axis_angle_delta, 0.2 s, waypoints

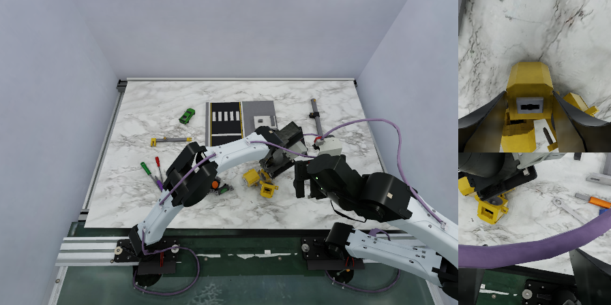R 157 -200 200, 69 10 -72, 17 -99 2, 86. L 263 -115 41, 15 -29 -94, -87 -49 1, 47. Camera -108 40 840, 49 -1 -87, -1 -100 0

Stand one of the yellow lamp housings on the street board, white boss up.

right position: 0.0 0.0 0.0; rotation: -0.92 0.35 -0.17 0.1
left position: 0.0 -0.2 0.1; rotation: -0.60 -0.77 0.24 0.4; gripper: 0.3
